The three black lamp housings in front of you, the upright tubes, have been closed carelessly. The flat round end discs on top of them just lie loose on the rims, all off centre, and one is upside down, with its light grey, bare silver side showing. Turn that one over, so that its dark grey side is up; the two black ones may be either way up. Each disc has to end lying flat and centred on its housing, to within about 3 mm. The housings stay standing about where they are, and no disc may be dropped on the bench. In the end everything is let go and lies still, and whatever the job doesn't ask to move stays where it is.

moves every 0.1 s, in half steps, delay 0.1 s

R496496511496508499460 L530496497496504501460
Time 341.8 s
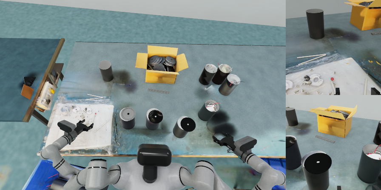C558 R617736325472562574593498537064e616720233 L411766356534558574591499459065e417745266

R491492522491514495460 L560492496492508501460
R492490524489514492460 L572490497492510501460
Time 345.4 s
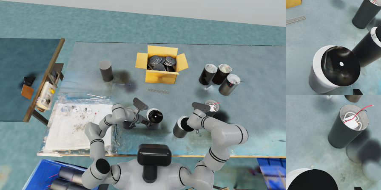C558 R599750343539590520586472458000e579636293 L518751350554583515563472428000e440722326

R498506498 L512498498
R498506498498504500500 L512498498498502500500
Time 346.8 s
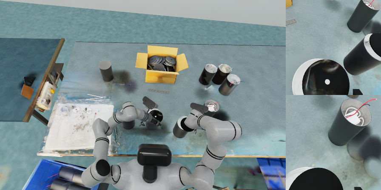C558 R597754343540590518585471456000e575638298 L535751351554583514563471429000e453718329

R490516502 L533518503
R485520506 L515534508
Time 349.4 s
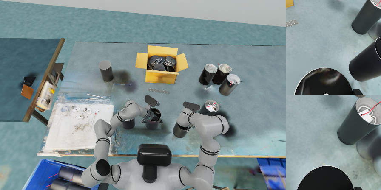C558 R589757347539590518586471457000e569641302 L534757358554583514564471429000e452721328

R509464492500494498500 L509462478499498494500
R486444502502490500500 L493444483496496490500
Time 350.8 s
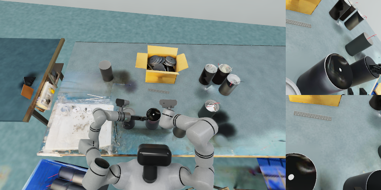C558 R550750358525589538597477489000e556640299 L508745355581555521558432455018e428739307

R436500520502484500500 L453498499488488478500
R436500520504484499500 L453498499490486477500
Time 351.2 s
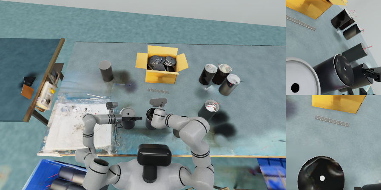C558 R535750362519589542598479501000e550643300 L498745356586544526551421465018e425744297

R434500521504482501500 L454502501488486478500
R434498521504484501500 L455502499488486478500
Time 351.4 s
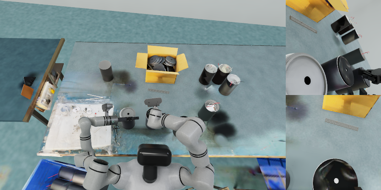C558 R528749364516588545598479507000e547644301 L493745356588538529546416470018e425746292

R435498523504484499500 L453504499490488477500
R436502520502484500500 L454506501490488477500
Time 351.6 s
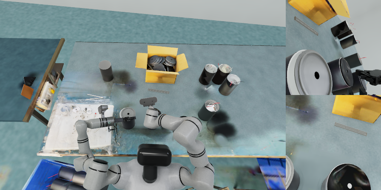C558 R520749367512587547597480513000e544646302 L488745356589533531541412475018e424748288

R438504520502484500500 L454506501490486477500
R438502520502484500500 L454506501490486477500
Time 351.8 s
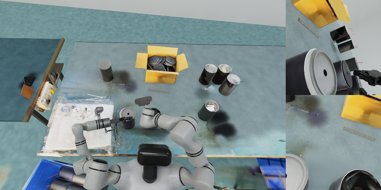C558 R513749369508587548596480518000e542648303 L483746356590527535535409479018e424749284

R438502518504484499500 L454508501490486477500
R438502520504484501500 L454508501490486477500
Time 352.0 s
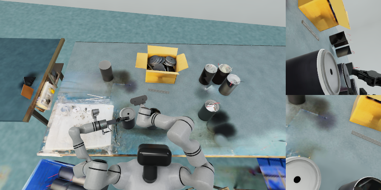C558 R506749371505587550595481524000e539651304 L478747357590521539529406484018e425750281

R444504517502486500500 L443510501488484474500
R454502517502490500500 L438512502487484472500
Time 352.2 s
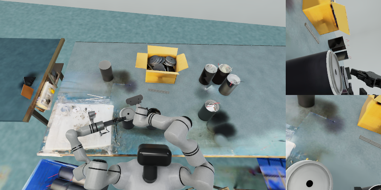C558 R499749373501586551594481529000e537653305 L472748357589515543521403489018e425750279

R477504508502494498500 L458508501493488479500
R479504507502494500500 L466506501493490483500
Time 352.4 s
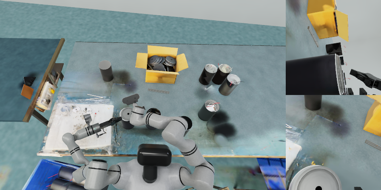C558 R496749374500586551593481532000e536655306 L467750357588510547514401494018e425750277

R475502508502492500500 L464506502493488481500
R473500510502492500500 L464508504493488481500
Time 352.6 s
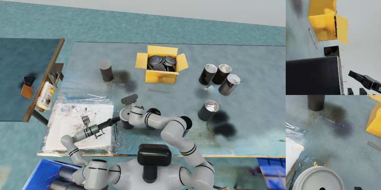C558 R492749375498585552592481535000e535656306 L463750357586505550508400497018e425750276

R485502506 L478504501496492486500
R493508505 L495508505497496492500
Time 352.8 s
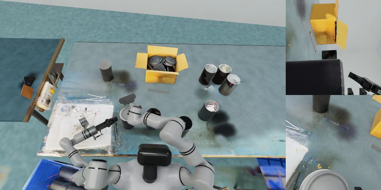C558 R490749375497585552591481536000e534658306 L461751357585502553503400499018e425751275

R496512503500498498500 L505512507
R496512503 L508514509
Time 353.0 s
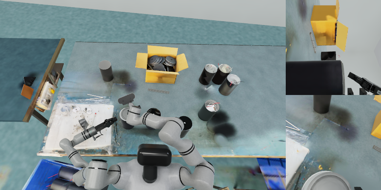C558 R489750375497585552591481537000e533659307 L461752358585502553502400499018e426751275

R497510505 L508512509
R499508504 L507510507499500496500
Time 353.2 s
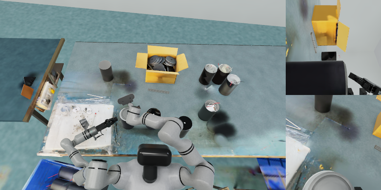C558 R488751376496585552591481537000e532660307 L461754358585501553502400499018e426751275

R500508502502498498500 L507508507
R500506502 L505508507
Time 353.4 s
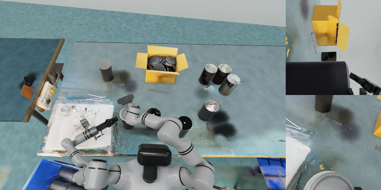C558 R488752376496585552591481538000e532660307 L462755359585501553501400500018e426751276

R500506502 L505508507
R501506504 L505506505
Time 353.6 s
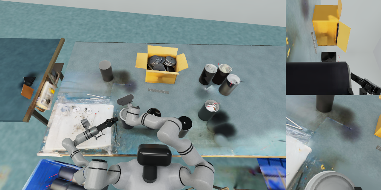C558 R487753376496585552590481538000e532661307 L462756359585500553501400500018e426751276

R503502504 L505502503
R507502503 L503500504
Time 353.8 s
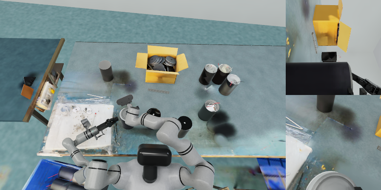C558 R487753376496585552590481538000e531661307 L462756360585500553501400500018e427751277

R507500505 L502500502
R507500505
R505498503
R505498503
R504500501
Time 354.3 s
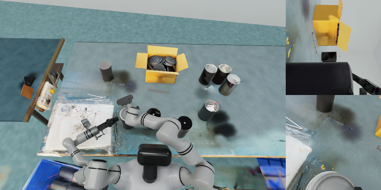C558 R487753376496585552591481538000e531661307 L462756360585500553501400500018e427751277

hold
hold
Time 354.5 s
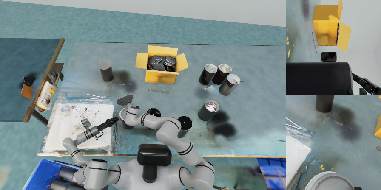C558 R487753376496585553590480538000e531661307 L462756360585500553500400500018e427751277

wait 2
R500504500500498500500
R500506500
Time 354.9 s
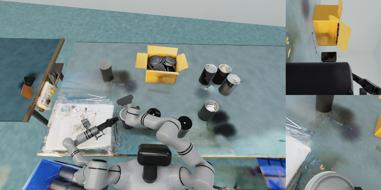C558 R487753376496585553590480538000e531661307 L462756360585500553500400500018e427751277

R500508502
R502508502
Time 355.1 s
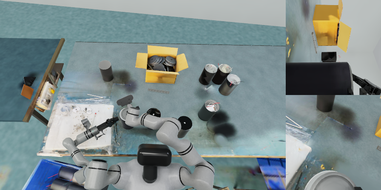C558 R487754376496585553590480539000e531661307 L462756360585500553500400500018e427751277

R502510500
R500510500
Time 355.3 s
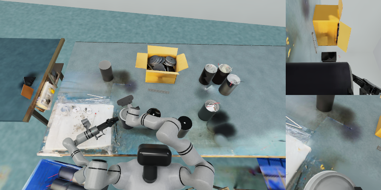C558 R487754376496585553590480539000e531662308 L462756360585500553500400500018e427751277

R500510500
R500510500
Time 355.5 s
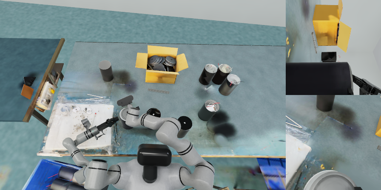C558 R487755376496585553590480539000e531662308 L462756360585500553500400500018e427751277

R500510500
R502512500
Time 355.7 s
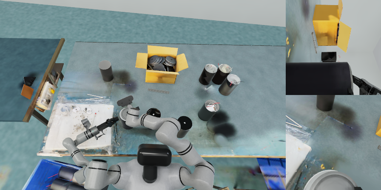C558 R487756377496585553590480539000e531662308 L462756360585500553500400500018e427751277

R500500500
R500500500500500500500
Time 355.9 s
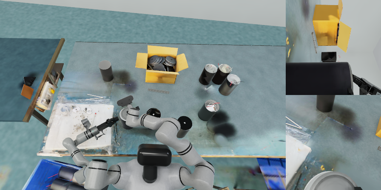C558 R487756377496584553590480539000e531662308 L462756360585500553500400500018e427751277

hold
hold
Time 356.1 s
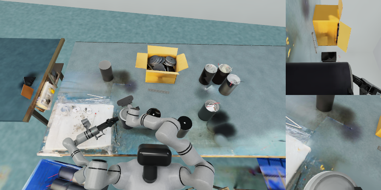C558 R487756377496584554590480538000e531662308 L462756360585500553500400500018e427751277

R510498500
R519496503
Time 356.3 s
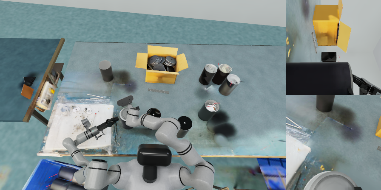C558 R488756377495584553590480539000e531662308 L462756360585500553500400500018e427751277

R527496506
R530498507
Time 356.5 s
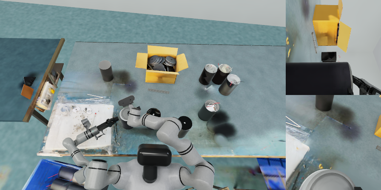C558 R490755377496584553590480539000e533660308 L462756360585500553500400500018e427751277

R519502505
R505506503
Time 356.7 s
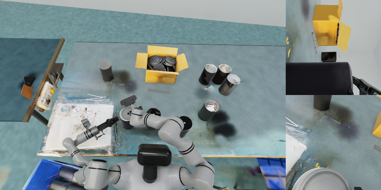C558 R493756378496584553590480539000e534659308 L462756360585500553500400500018e427751277

R492504499
R489504496
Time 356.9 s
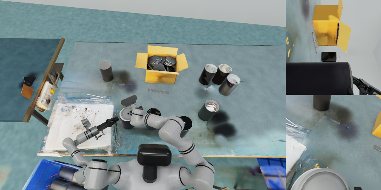C558 R492756378496584554590480539000e533660308 L462756360585500553500400500018e427751277

R485500494
R483500493
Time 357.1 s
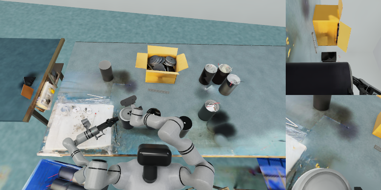C558 R491756377496584554590480539000e533660308 L462756360585500553500400500018e427751277

R483500493
R483500493
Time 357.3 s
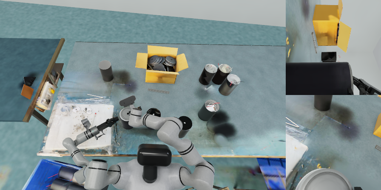C558 R490756377496584554590480538000e532661308 L462756360585500553500400500018e427751277

R482502491
R484502490
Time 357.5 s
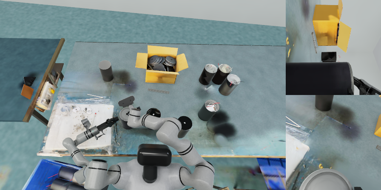C558 R488756376496584554590480538000e531661307 L462756360585500553500400500018e427751277

R482502491
R483500493
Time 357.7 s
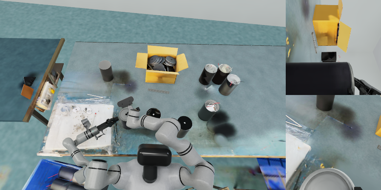C558 R487756376496584554590480538000e530662307 L462756360585500553500400500018e427751277

R489500494
R495500497
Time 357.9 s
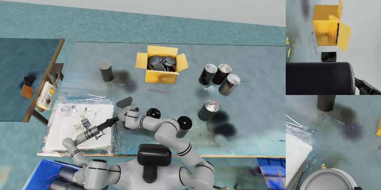C558 R486756375496584554590480538000e529662307 L462756360585500553500400500018e427751277

R500492500
R504484501
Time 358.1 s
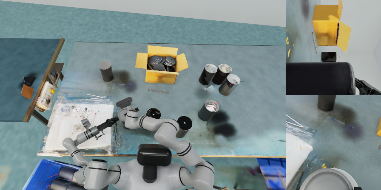C558 R486756375496584554590480539000e530662307 L462756360585500553500400500018e427751277

R530456513
R554434524
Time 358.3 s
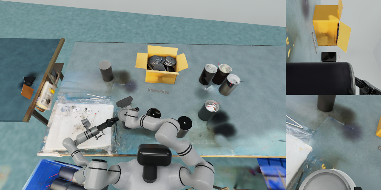C558 R488753375496585553589479540000e533659307 L462756360585500553500400500018e427751277

R566422534500502502540
R568424532500502502540
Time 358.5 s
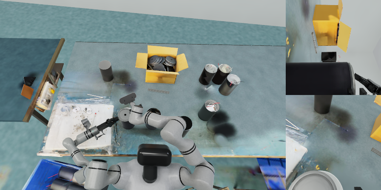C558 R495745379496584554589479540008e538655307 L462756360585500553500400500018e427751277

R568424530501502504540
R568422530499504504536
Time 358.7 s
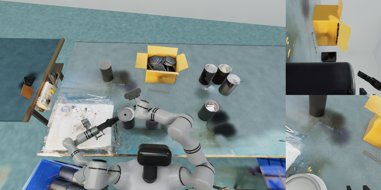C558 R502738382496584554589479540040e545651308 L462756360585500553500400500018e427751277

R539454518498504502524
R511484508500502502512
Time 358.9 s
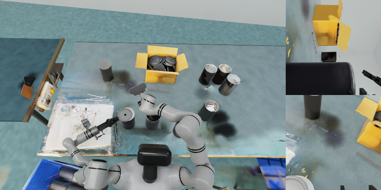C558 R507732384496584554590480538061e549649308 L462756360585500553500400500018e427751277

hold
hold
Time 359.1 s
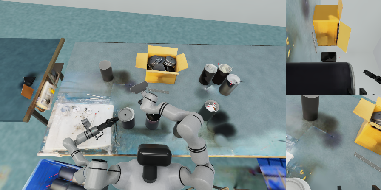C558 R507732384496584553590479539063e550648308 L462756360585500553500400500018e427751277

hold
hold
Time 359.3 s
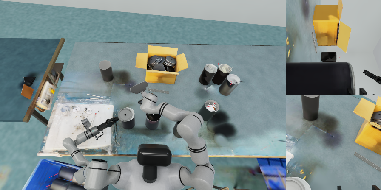C558 R507732384496584553590480539063e550648308 L462756360585500553500400500018e427751277

L505500503
L507500507
L511500506
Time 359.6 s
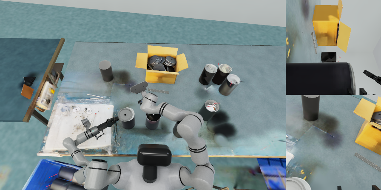C558 R507732384496584553590480539063e550648308 L463756360585500553500400500018e427751277

L511502506
L507502503
